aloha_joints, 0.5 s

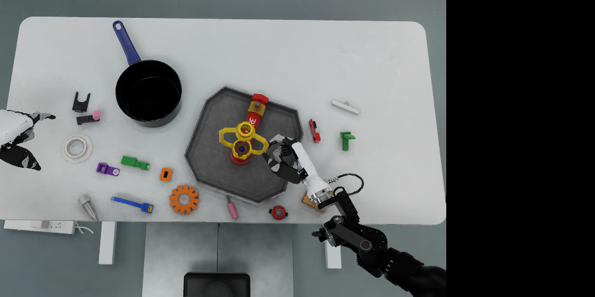R joints 27 -35 18 87 -30 -24 29, 406 -100 78, 22 94 26, 97 -23 0, 10, tips -54 122 195, -56 170 188, -64 128 153, -84 130 144, -104 131 134. L joints -90 76 28 -76 72 -13 -30, 400 389 147, -11 -64 -76, 98 -17 0, 93, tips 38 94 193, 34 205 181, 56 131 159, 76 134 150, 96 137 141. Camera 181 -6 993, 24 0 -97, 2 -100 0
[-1.573, 1.320, 0.483, -1.321, 1.251, -0.235, -0.523, 1.00, 0.038, 0.094, 0.193, 0.034, 0.205, 0.181, 0.056, 0.131, 0.159, 0.076, 0.134, 0.150, 0.096, 0.137, 0.141, 0.463, -0.615, 0.316, 1.518, -0.522, -0.426, 0.499, 0.10, -0.054, 0.122, 0.195, -0.056, 0.170, 0.188, -0.064, 0.128, 0.153, -0.084, 0.130, 0.144, -0.104, 0.131, 0.134]

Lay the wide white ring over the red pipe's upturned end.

[-1.573, 1.320, 0.483, -1.321, 1.251, -0.235, -0.523, 1.00, 0.038, 0.094, 0.193, 0.034, 0.205, 0.181, 0.056, 0.131, 0.159, 0.076, 0.134, 0.150, 0.096, 0.137, 0.141, 0.486, -0.684, 0.332, 1.639, -0.509, -0.467, 0.437, 0.00, -0.054, 0.122, 0.195, -0.056, 0.170, 0.188, -0.064, 0.128, 0.153, -0.084, 0.130, 0.144, -0.104, 0.131, 0.134]
